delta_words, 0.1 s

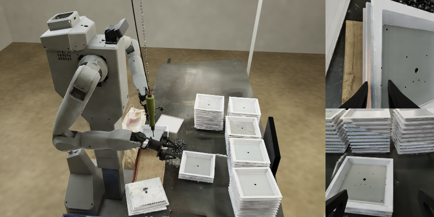R 65 1140 1238, 94 34 -8, -9 1 -100, 89. L -64 1268 1654, 30 84 -45, -5 -46 -89, 25. Camera 1349, 0 56 83, 100 0 0

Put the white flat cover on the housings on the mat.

R right 1 up 2 L right 1 up 1 away 3 tipaway 1 open 1
